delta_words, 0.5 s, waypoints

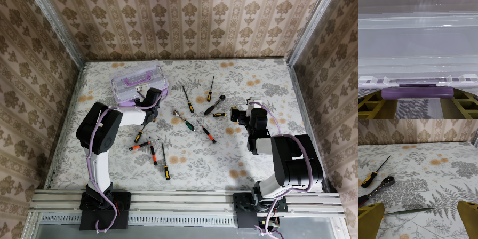R 259 867 528, 2 42 91, 100 1 -2, 93. L -210 906 623, -30 55 78, 94 1 35, 47. Camera 954, -4 87 49, 100 5 0

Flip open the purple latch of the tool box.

R right 0 L up 3 near 3 tipaway 20 tipleft 8 close 16
